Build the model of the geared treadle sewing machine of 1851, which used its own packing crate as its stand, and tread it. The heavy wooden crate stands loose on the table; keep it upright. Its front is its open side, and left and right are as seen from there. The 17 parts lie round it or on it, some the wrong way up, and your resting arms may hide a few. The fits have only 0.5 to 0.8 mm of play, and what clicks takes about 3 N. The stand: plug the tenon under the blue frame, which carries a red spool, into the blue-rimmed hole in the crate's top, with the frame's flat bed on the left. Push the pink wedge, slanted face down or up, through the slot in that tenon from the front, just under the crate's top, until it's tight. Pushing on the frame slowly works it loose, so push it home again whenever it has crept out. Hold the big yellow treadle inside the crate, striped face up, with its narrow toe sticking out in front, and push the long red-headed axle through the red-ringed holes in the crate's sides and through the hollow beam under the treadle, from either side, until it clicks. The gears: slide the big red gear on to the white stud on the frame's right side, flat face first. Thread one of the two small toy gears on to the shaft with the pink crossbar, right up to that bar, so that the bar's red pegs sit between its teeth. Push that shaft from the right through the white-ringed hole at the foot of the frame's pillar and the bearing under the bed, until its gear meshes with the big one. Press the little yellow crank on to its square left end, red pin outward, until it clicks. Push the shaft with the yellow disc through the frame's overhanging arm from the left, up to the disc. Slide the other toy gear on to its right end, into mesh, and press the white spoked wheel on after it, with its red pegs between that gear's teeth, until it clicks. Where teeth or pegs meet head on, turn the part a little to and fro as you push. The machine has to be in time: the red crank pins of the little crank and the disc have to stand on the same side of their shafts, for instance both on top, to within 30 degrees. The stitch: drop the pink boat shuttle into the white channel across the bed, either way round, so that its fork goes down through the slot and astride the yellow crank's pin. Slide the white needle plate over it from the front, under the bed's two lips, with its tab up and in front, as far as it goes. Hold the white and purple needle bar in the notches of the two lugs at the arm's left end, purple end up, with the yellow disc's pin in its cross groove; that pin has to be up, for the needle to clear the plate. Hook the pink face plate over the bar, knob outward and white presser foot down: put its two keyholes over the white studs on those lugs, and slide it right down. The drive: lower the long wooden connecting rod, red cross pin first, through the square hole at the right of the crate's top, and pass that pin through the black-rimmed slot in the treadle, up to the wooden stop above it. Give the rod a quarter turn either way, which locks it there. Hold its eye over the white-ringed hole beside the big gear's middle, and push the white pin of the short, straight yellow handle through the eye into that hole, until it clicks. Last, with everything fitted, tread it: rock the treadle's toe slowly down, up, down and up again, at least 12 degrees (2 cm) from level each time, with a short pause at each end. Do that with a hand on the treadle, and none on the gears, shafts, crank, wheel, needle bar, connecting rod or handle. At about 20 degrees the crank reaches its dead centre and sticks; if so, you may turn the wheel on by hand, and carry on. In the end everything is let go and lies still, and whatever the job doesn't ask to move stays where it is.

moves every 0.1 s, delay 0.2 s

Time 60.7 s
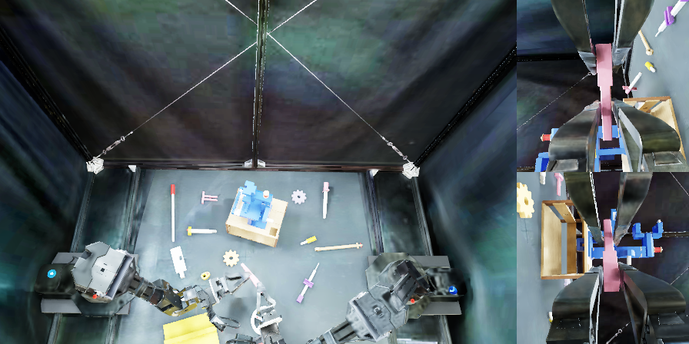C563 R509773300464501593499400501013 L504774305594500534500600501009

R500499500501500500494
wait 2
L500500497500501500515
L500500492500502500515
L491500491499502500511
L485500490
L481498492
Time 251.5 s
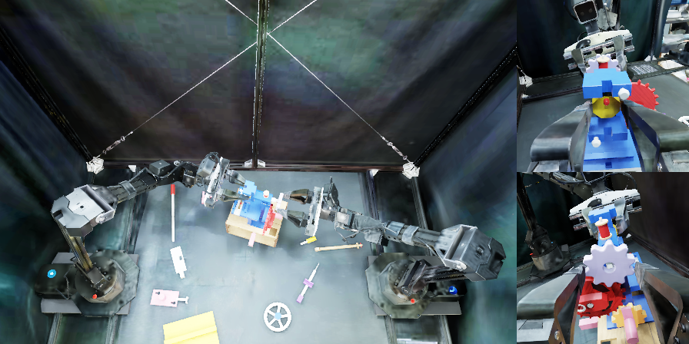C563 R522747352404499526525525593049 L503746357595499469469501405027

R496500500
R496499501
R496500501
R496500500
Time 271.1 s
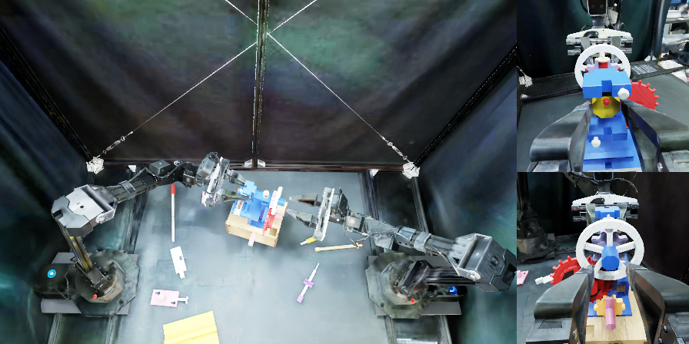C563 R529745350404499527527500596031 L503746357595499469469501405027

R503503500
R502502501
hold
hold
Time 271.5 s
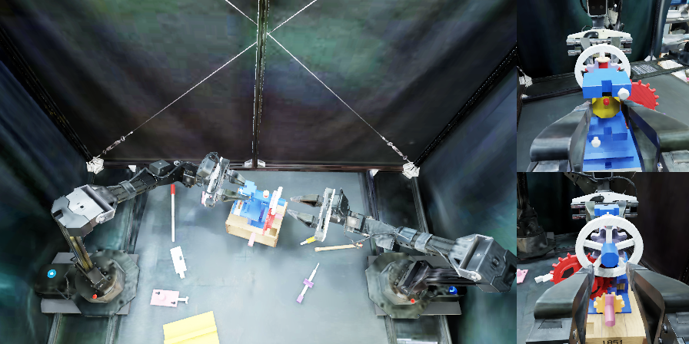C563 R530746350404500528528500596031 L503746357595499469469501405027

hold
hold
L498503502500499500514
L495506505500498501511
L488503506500499500507
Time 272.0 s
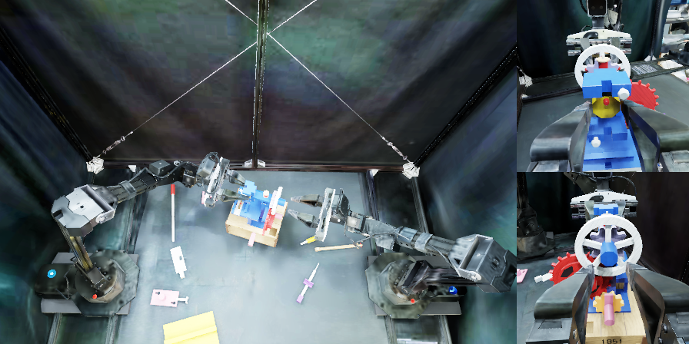C563 R530746350404500528528500596031 L503746357595500469469500405029

L483496505
L481492505502500498500
L483490504503500498500
L487489502503500498500
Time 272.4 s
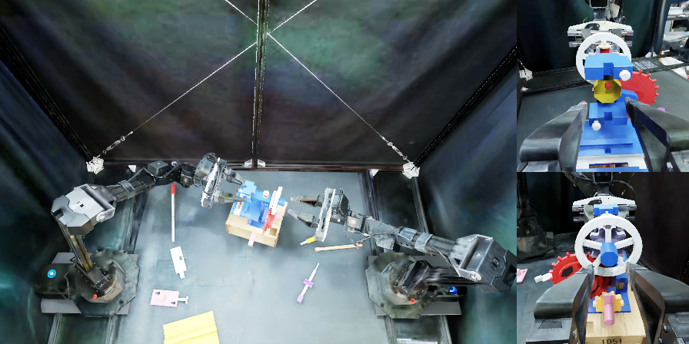C563 R530746350404500528528500596031 L500749358595501470470499405038

L490490501
L490489500501501497500
L489489501
L488488502
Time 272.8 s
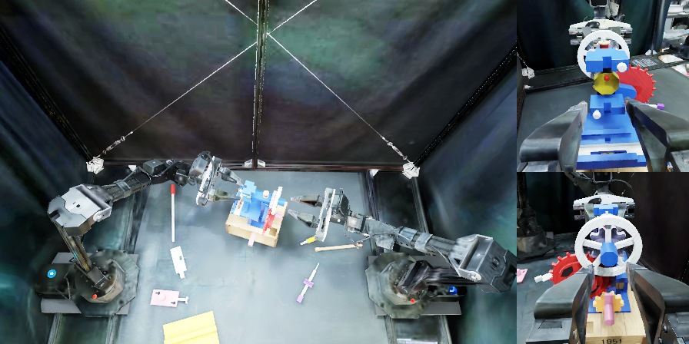C563 R530746350404500528528500596031 L497749360595502470470500405038

L489489503500500498500
L492489501
L494490500
L496490499
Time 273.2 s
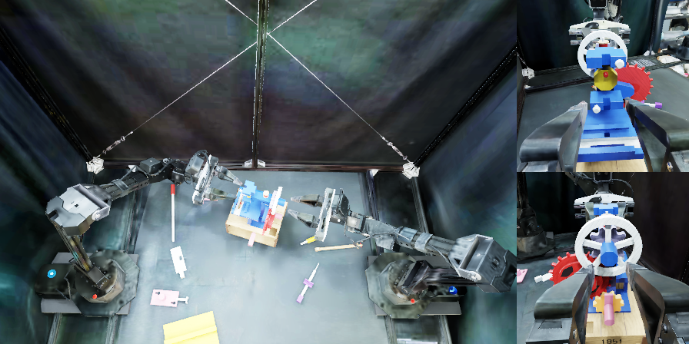C563 R530746350404500528528500596031 L494749360595501470470500405038

L496491499
L497490499
L497490499
L497492500
L498495501
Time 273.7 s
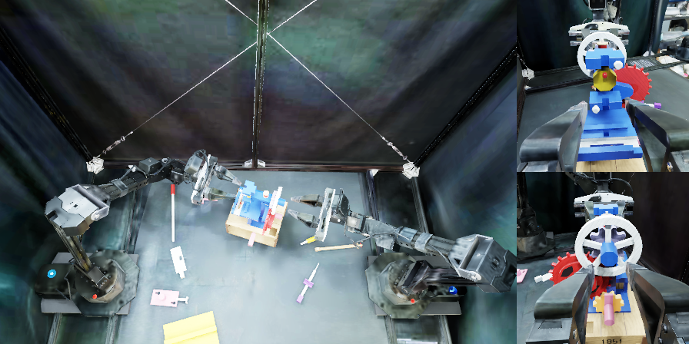C563 R530746350404500528528500596031 L493748360595501469469500405038

L499498501
hold
hold
hold
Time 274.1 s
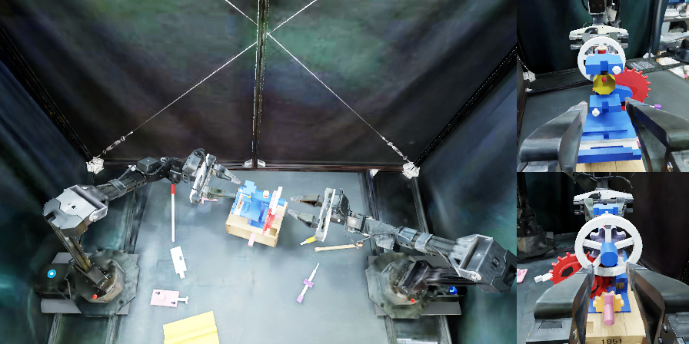C563 R530746350404500528528500596031 L493746360595500470470501405038

L483515506500499507522
L467531511501497514522
L457547517502495523512
L457557517502494529500
L457560517504493532500
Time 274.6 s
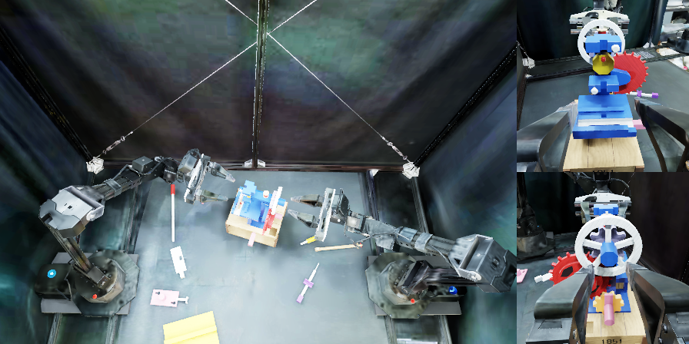C563 R530746350404500528528500596031 L486752363595510472472497404058

L456560518505493532500
L453558521507492532500
L451556524507491531500
L454558526508492529500
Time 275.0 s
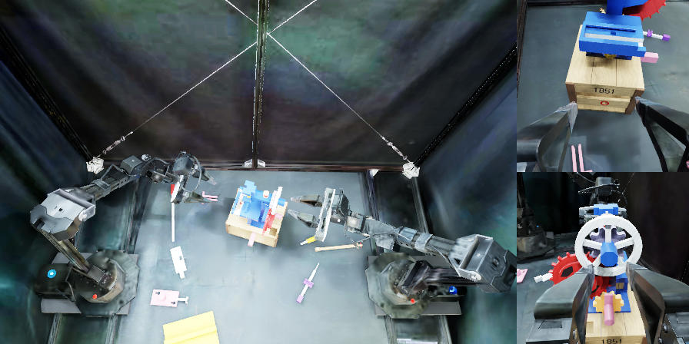C563 R530746350404500528528500596031 L471772369587545481482492402059

L457560526508492528500
L475553519507495521500
L492543511505497514500
L500527503502500507500
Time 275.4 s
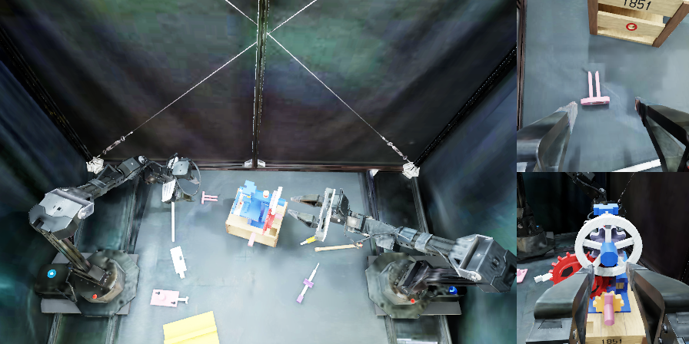C563 R530746350404500528528500596031 L455790377569573495495497400059

L503515498501501504500
L501509497
L501507497
L502506497
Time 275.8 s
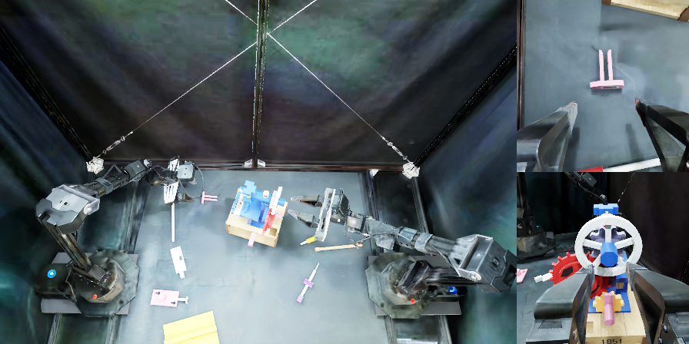C563 R530746350404500528528500596031 L454798380563578499498500400059

L502506496
L501504497
L500503498
hold
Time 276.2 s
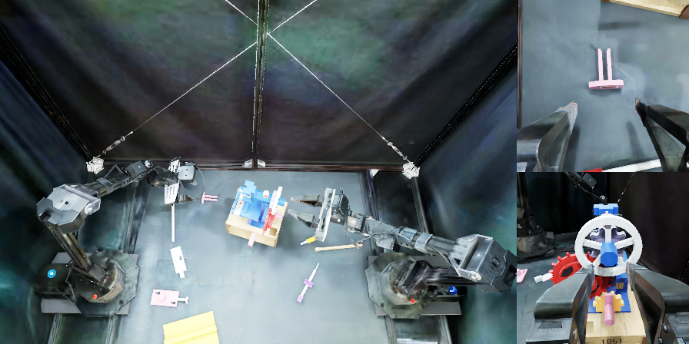C563 R530746350404500528528500596031 L454799380562579499498500400059

hold
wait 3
L507506502
L513511504501500499500
L516511505
